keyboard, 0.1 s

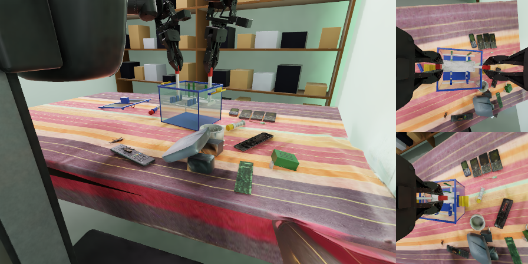R 47 84 895, -16 98 11, -57 0 -82, 16. L -92 85 991, 25 95 -18, -57 0 -82, 16. Camera 321, 0 38 93, 100 0 0

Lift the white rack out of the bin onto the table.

R> r6 x16 L> r6 x16
